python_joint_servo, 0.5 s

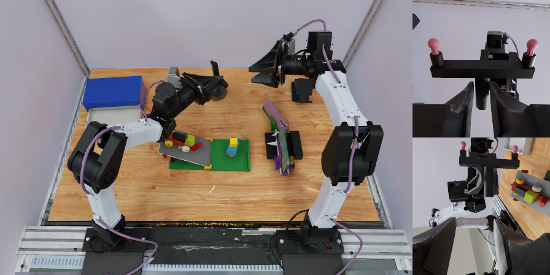R joints 1 106 99 -27 -69 51, 418 -123 327, 27 94 -20, 6 -23 -97, 44. L joints -28 105 61 49 16 -97, 432 -18 281, 71 -69 9, 0 13 99, 16. Camera -196 -4 958, 52 2 -85, 1 -100 -2
right.servo_j([0.024, 1.856, 1.735, -0.473, -1.203, 0.882])
right.gripper.move(0.044)
left.servo_j([-0.496, 1.831, 1.069, 0.863, 0.276, -1.688])
left.gripper.move(0.016)

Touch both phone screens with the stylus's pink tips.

left.servo_j([-0.542, 1.880, 1.134, 0.947, 0.232, -1.729])
left.gripper.move(0.000)
